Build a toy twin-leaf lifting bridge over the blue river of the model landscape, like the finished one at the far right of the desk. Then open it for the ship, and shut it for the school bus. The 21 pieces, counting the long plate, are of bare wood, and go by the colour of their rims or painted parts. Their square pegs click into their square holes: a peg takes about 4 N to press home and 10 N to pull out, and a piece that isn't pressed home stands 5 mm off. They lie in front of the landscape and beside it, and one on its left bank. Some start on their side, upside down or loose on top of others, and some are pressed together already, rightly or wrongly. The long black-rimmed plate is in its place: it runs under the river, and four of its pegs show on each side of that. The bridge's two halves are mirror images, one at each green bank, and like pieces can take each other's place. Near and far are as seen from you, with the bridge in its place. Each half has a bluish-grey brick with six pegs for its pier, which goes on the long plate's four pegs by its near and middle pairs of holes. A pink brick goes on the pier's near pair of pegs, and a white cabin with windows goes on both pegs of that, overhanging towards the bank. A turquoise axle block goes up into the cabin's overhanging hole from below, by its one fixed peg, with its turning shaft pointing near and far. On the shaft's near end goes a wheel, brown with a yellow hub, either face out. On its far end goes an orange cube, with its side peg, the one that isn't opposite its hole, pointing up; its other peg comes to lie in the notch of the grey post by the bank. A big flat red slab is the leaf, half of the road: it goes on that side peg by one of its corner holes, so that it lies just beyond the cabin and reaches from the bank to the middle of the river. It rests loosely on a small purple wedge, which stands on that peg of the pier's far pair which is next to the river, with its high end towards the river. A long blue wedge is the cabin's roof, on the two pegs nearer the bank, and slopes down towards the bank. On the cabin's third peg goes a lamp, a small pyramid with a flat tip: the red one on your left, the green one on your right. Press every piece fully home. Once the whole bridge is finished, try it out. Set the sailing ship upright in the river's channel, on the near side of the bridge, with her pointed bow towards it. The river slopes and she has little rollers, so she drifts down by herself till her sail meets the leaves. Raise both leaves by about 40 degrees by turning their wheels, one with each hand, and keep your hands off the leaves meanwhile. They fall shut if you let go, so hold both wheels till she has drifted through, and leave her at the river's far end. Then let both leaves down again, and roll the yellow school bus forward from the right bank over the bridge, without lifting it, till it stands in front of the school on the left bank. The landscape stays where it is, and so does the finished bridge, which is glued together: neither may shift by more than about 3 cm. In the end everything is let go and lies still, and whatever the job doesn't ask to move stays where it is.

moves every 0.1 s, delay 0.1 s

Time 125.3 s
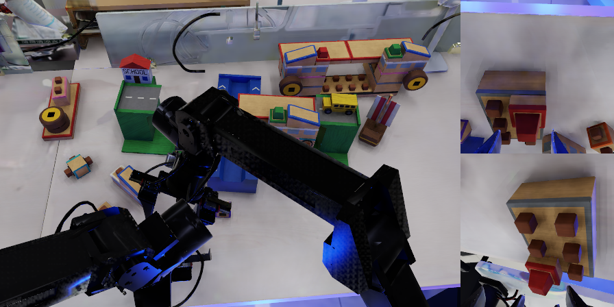C556 R474657318460585466592537484053 L473660305496594534401501488036

hold
hold
hold
R499501500501499501460 L500503502
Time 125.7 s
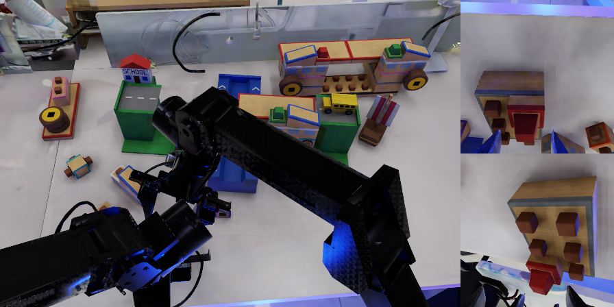C556 R474657318460585466592537484053 L473660305496594533401500488036

R499503499500499501460 L500506504
R499505498500500500461 L501509505
R498507498500500500480 L502511505
R497510498 L502511504
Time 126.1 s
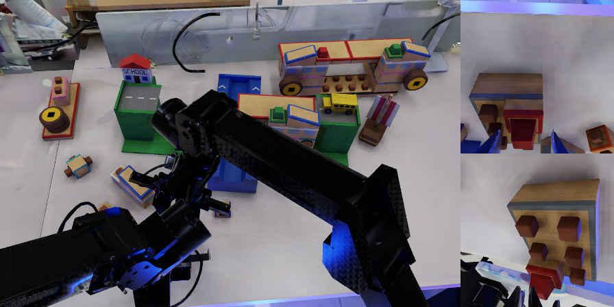C556 R474658318459585466591537484002 L472662306496594533401500488036

R497511498 L502511504
R498512498 L502510504
R498512498 L502509503
R498509499 L503507502
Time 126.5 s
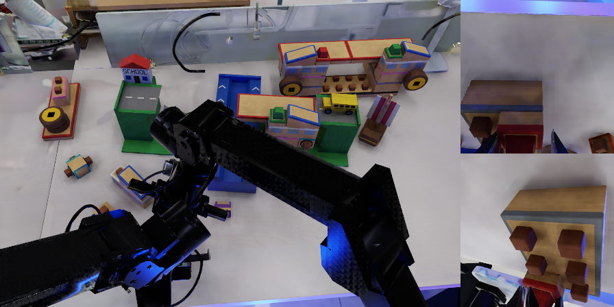C556 R473663317459585466591538484000 L472666308496594534401500488036

R499507499 L503505502
R500505499 L502503501
R501504499 L502502500
R501503500 L502502499
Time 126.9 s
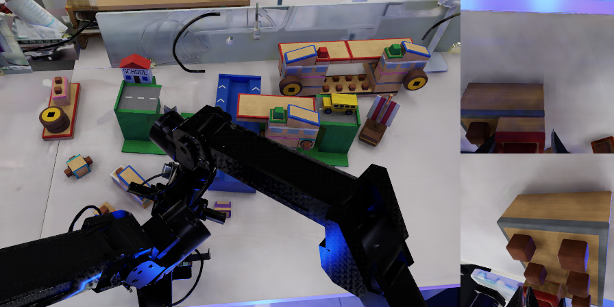C556 R472664317459585466591538484000 L472667308496594534401500488036

R501502499 L502501500
R501502499 L502501500
L502501500
hold
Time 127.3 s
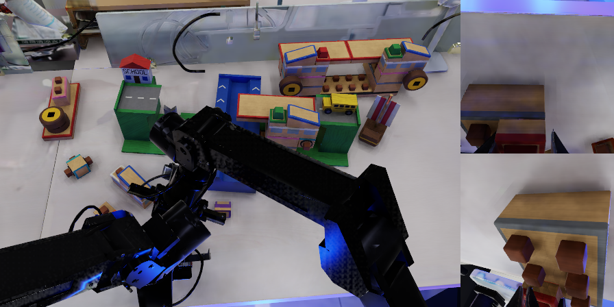C556 R472664316459585466591538484000 L473667308496594533401500488036

hold
hold
L500500500500501500463
L500500500500500500463
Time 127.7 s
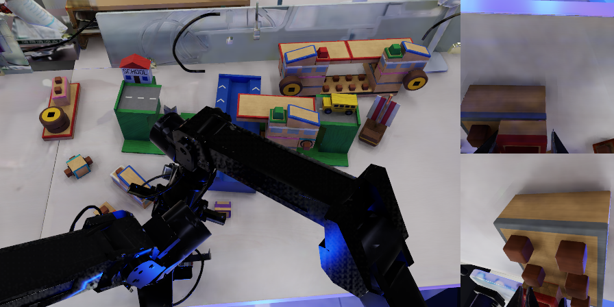C556 R472664316459585466591538484000 L473668308496594533401500489031

L500500500500500500470
L500500500500500500470
L500500500500500500470
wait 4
R500502501
R500503501
R500504501
R501504501
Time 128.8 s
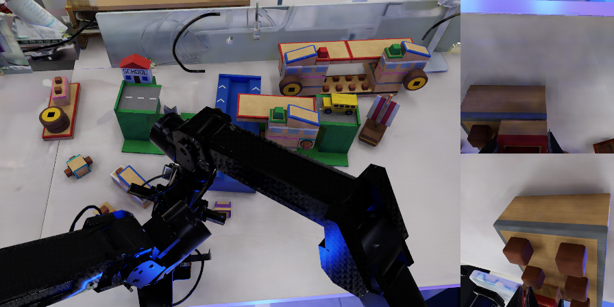C556 R472665317459585466591538484000 L473668308496594533401500489031

R503507501501500498500
R505510501501500497500
R508515502501500495500
R511520502501500492500
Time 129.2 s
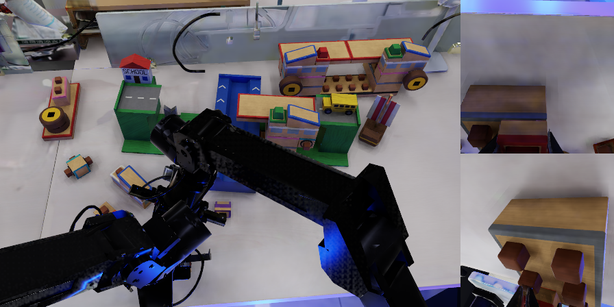C556 R472666317459585466591538484000 L473668308496594533401500489031

R514526502501500489500 L501499501
R518531502502500487500 L501497502502500500490
R521535502502500486500 L502496503
R523540503502500484500 L502494505503499499490
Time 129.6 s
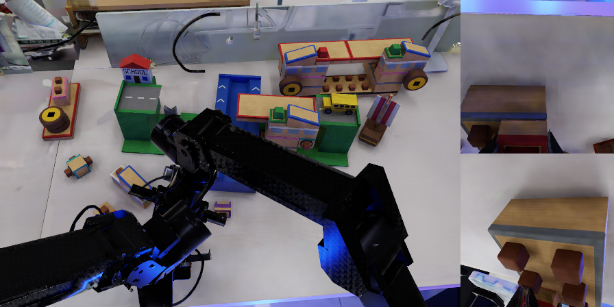C556 R472666317459584465591538484000 L473668308496594533401500489031

R524541504503500483500 L502493507504499498490
R526543504504500481500 L503491508505499498490
R526543504504500481500 L503490509505499498490
R526542504504500482500 L503489510506499498490
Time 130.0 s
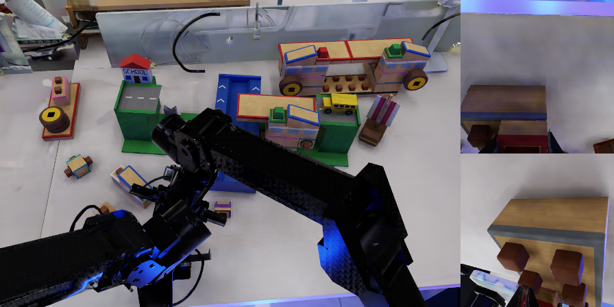C556 R472666317458584465591538483000 L473668308496594533401500489031

R526542504504499482500 L504488510506499498490
R526542504505499482500 L504487511507499498490
R526542504505500481500 L504487511507499498490
R526542504505500481500 L505487512507499498490
R526542504504499481500 L505486512507499498490
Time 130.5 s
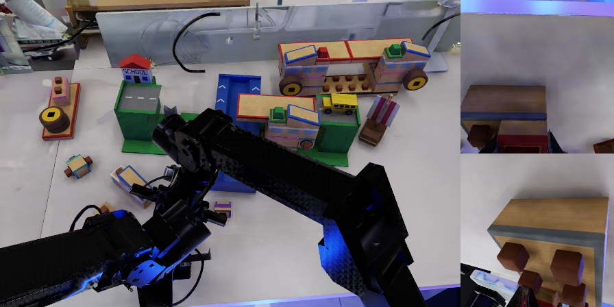C556 R472666317458584465591538483000 L473668308496594533401500489031

R526542504505499481500 L505486512507499498490
R526542504505500481500 L505486512507499498490
R526542504505500481500 L505486512507499498490
R526542504505499481500 L504486512507499498490
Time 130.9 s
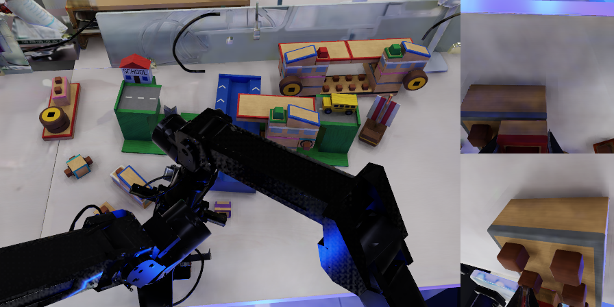C556 R472666317458584465591538483000 L473667308496594533401500489031

R526542504505499481500 L505488512507499497490
R526542504505499481500 L506494511506499497490
R526542504505500481500 L506494511506499497490
R526542504505500481500 L506494511506499497490
R526542504505499481500 L506495511506499497490
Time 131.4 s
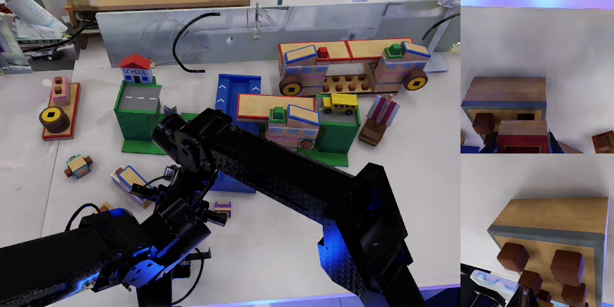C556 R472666317458584465591538483000 L473665309497593536401501489031

R526542504505499481500 L504498507504499498490
R526542503504499481500 L498503498
R526542503504499481500 L498502498
R526542503505499481500 L498502498
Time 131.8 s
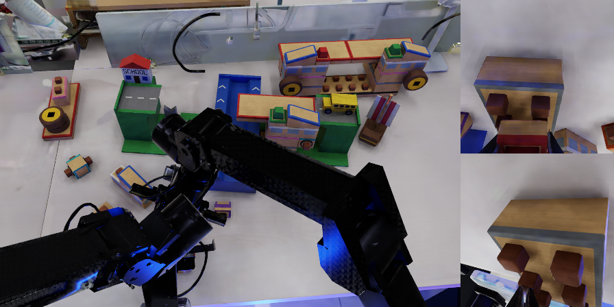C556 R472666317458584465591538483000 L475663312499591541401505488031

R526542503505499482500 L497502498
R526542504505500482500 L498501498
R526542503504499481500 L499501498
R526542503504499481500
